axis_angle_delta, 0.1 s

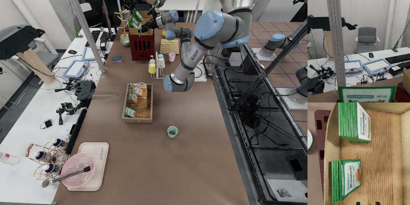R 633 -384 452, -32 -3 -95, -95 3 32, 25. L 531 -19 463, 86 -25 -44, -28 -96 0, 75. Camera 382 1113 1013, 2 -57 -82, -100 -3 -1

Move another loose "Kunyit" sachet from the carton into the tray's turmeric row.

right position: -0.7 10.3 1.2; rotation: -0.56 -0.75 -0.35 7.2; gripper: 2.5
left position: 0.0 0.0 0.0; gripper: 4.9
